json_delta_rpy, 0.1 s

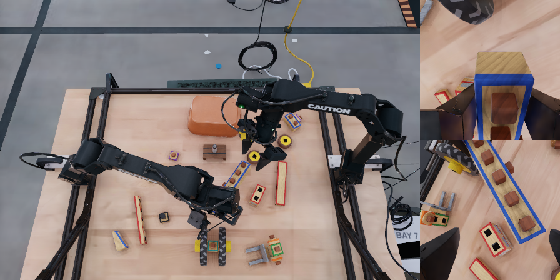R 5 -117 200, -55 30 -78, 81 44 -40, 74. L -123 -20 144, 1 -33 -95, 52 81 -28, 31. Camera -298 -4 1021, 41 1 -91, 0 -100 -1

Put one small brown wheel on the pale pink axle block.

{"right": {"position": {"x": 14.1, "y": -14.8, "z": -1.0}, "rotation": {"roll": -4.1, "pitch": -1.6, "yaw": -6.5}}, "left": {"grip": 0.00}}
